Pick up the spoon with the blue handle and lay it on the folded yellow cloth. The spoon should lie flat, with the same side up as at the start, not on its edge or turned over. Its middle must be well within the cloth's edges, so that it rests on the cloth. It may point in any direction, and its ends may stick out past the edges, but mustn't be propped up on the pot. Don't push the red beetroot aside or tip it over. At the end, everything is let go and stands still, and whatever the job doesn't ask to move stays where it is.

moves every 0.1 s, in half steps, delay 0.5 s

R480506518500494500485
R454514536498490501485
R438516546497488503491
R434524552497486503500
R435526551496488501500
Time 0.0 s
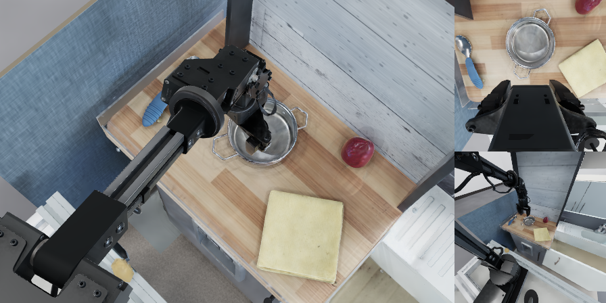C570 R500661318501600503431498573051

R455518533496492501500
R455524533496492501500
R449532541498492501500
R438538546498488501500
R454528529496492501500
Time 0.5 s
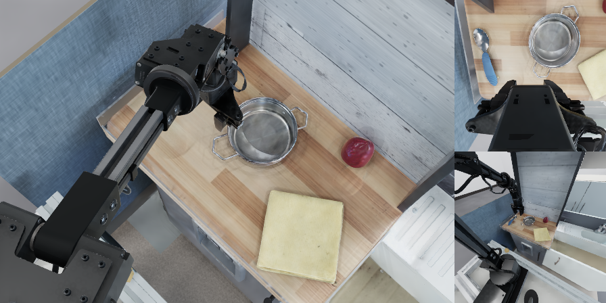C570 R490663326500600503427498568036

R465532522496494501500
R471536521498496499500
R470540519496494499500
R471534516496494501500
R477526515
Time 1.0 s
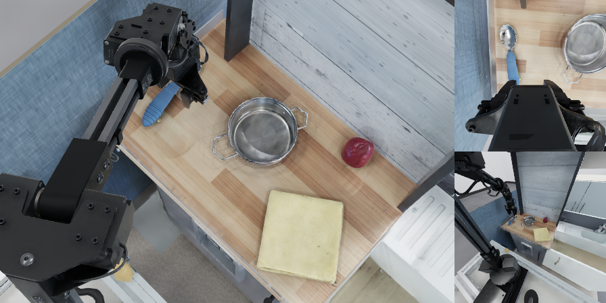C570 R479668335500600502422499563036

R483524507
R488524501498496501500
R491524498
R491526496
R491524496496496501500
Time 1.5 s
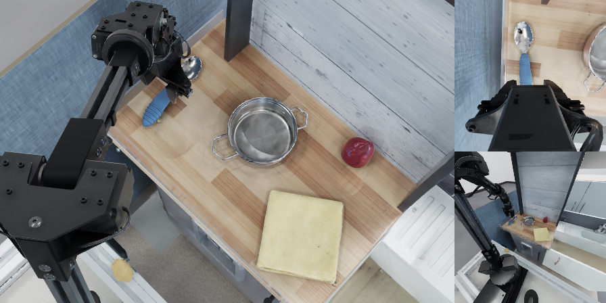C570 R475675339500600501421500561036

R491524496496494501500
R488520495
R488518495
R490514494
R490512494
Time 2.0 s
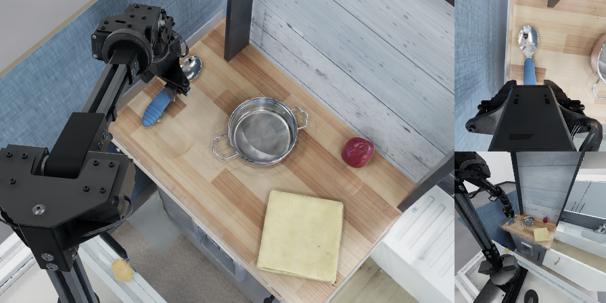C570 R475677341501600503420499560036

R491510496
R491510496
R493508496
R495506497
R498504499
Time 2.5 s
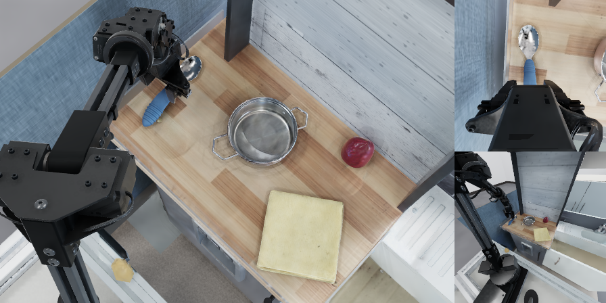C570 R475679341501600503420499560036

hold
hold
hold
R502512499
R502522499
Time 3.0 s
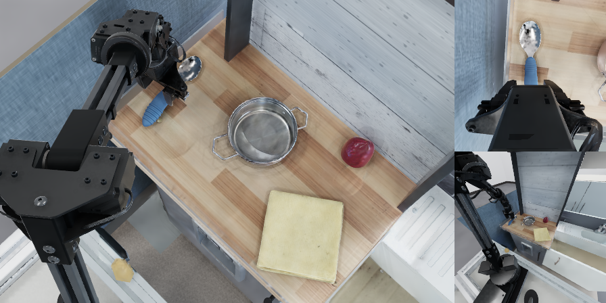C570 R474680341501600501419500559036

R501524498
R502518499
R500514500
R501514498
R499514498
R500514500
R500512500
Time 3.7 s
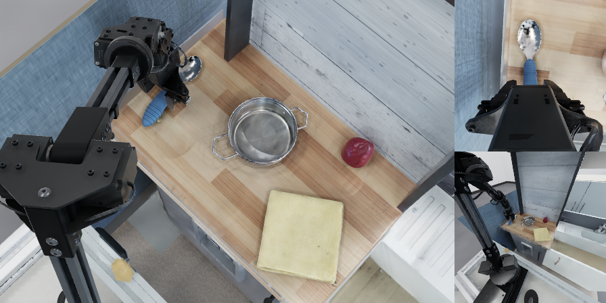C570 R474684341501600501419500559036

R500506500
hold
hold
hold
R500500500500500500464
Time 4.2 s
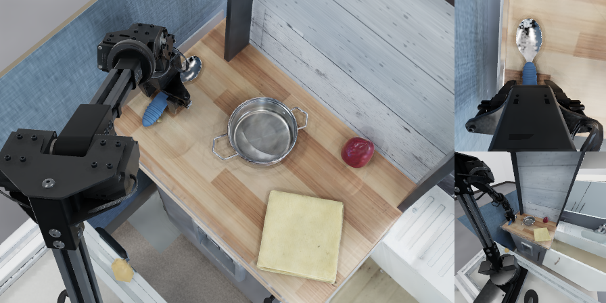C570 R474687341501600501419500559036

R500500500500500500464
R500500500500500500479
R500500500500500500479
R500500500500500500480
hold
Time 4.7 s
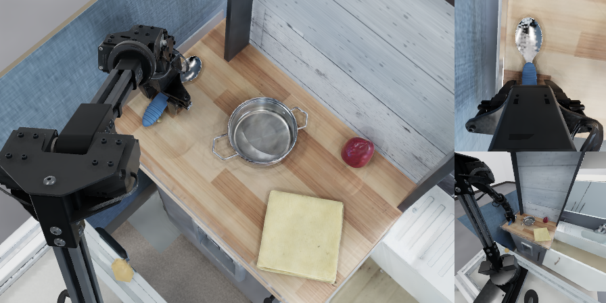C570 R474688341501600501419500559029

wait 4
R503472497
R507446494
R529430469
R550418449
R558436440504506499490
R561458443504508499490
R557470445
R538478464
R539482462502506499490
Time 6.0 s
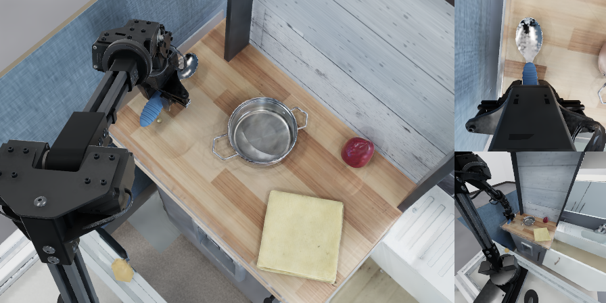C570 R475680337501600500417501555021

R546484450
R556484441500506500490
R542486463502508499490
R539490462502508499490
R546494450
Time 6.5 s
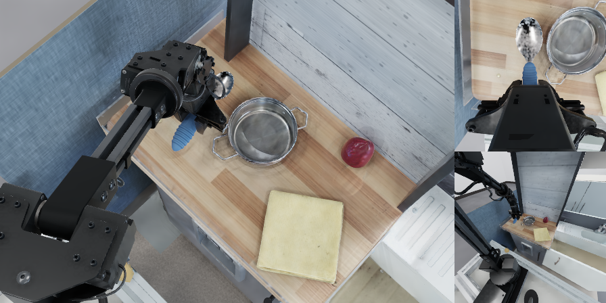C570 R487673324502600501416501555021

R556494439502506499490
R539492460502508499490
R537498463502508499490
R544506450
R552508442502508499490
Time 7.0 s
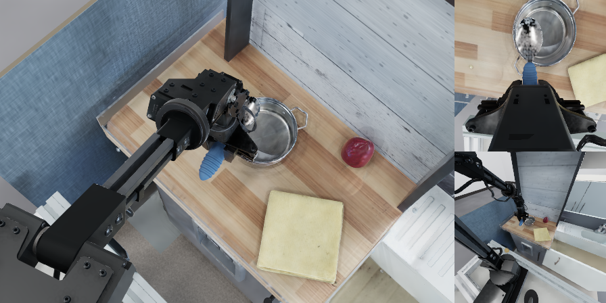C570 R496671314502600499416502555021

R537502461502510499490
R533508464504508499490
R534516459
R536516457500508500490
R531514464500508500490
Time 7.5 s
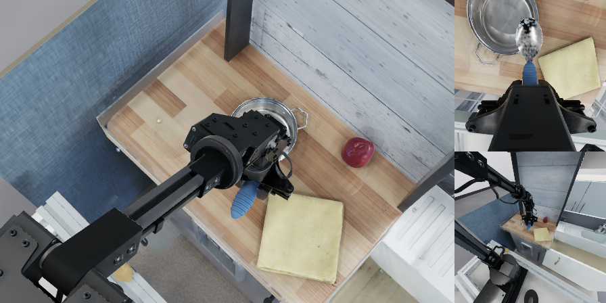C570 R508673301501600498416502554021

R523512473501506502490
R516514477501506502490
R514514482
R510514485
R511512487
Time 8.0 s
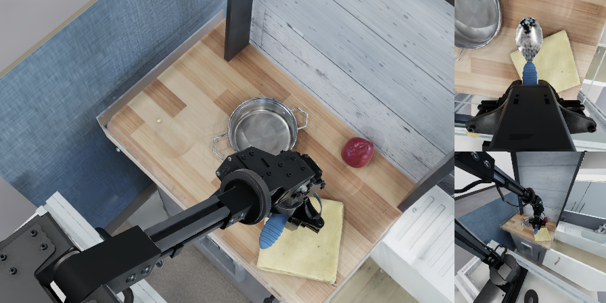C570 R514675294503600500417502555021

R509512487
R509512487
R508512485
R507508488
R504504493
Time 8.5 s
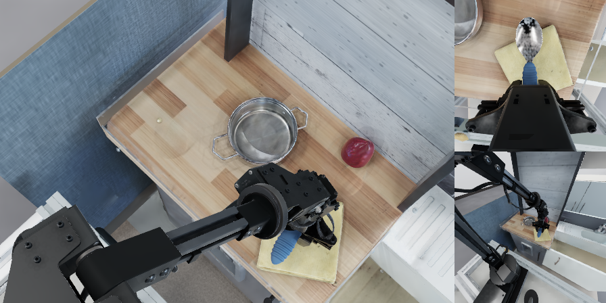C570 R518678290502600499417502555021

R503500495
R503500495
R503500495
R503500495
R501500496
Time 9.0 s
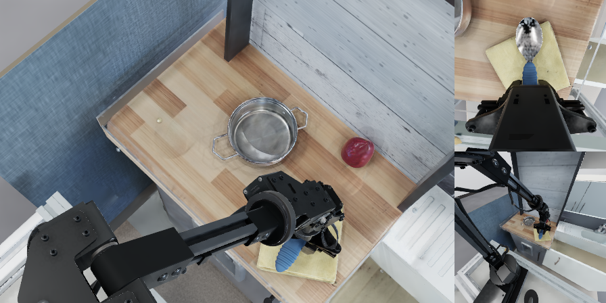C570 R519681288502600499417502556021

hold
hold
hold
hold
R502508501
R502514501
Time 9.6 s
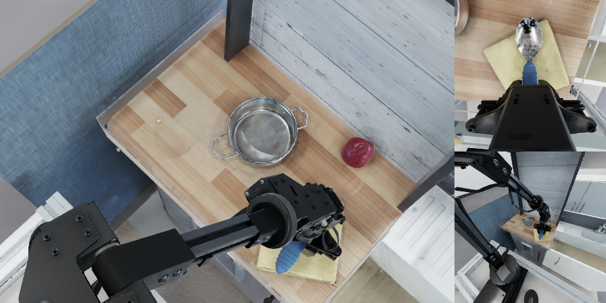C570 R519681288502600499418502557021

R499516498
R498516499
R498516499
R498516501
R498512501
R498506499
hold
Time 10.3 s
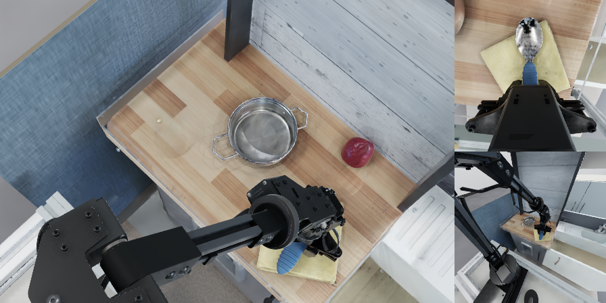C570 R520683288502600500418502557021

hold
hold
R498502501500500500530
R498502501500500500530
R500500500500500500524
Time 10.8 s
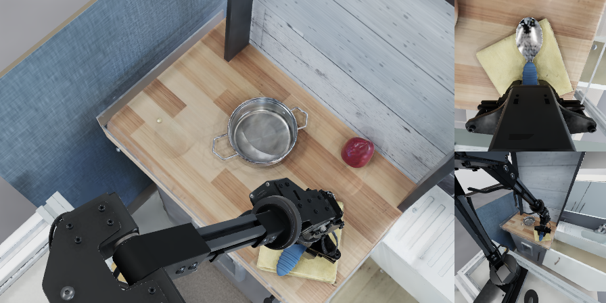C570 R520685288502600500418502557021

R498500501500500500506
hold
hold
hold
hold
hold
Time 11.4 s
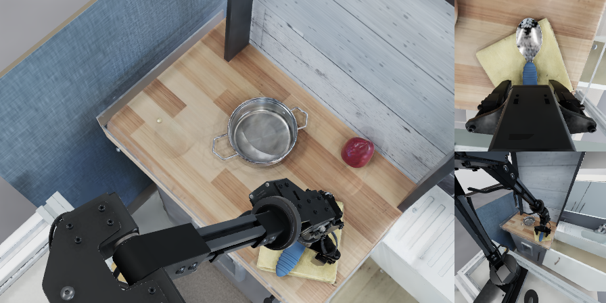C570 R520686288502600500418502557050

R501476502
R500450500
R502416499
R505390503
R512424505504500493500
R510468499502500493500
R505490496
R505492496
R505494496
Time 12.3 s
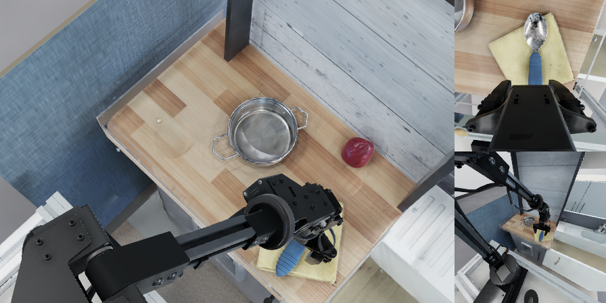C570 R517674288498600500418498556050

R505494496
R503494497
R502496499
hold
hold
hold
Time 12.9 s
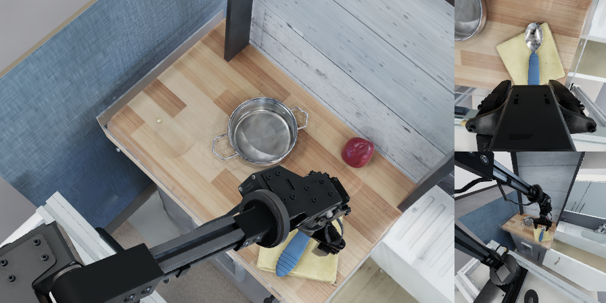C570 R518671288500600501417500556050

hold
hold
hold
hold
hold
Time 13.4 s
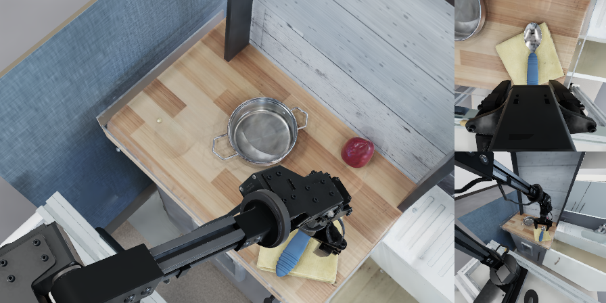C570 R519670288500600501417500556050

hold
hold
hold
hold
hold
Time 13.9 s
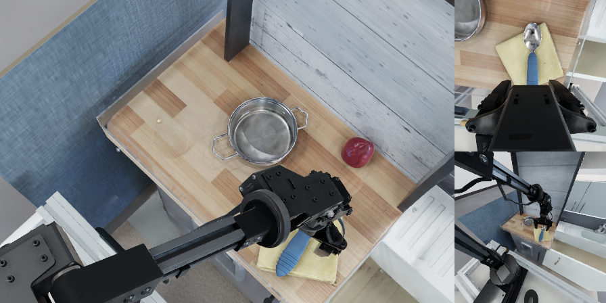C570 R519670288500600500417500556050

done
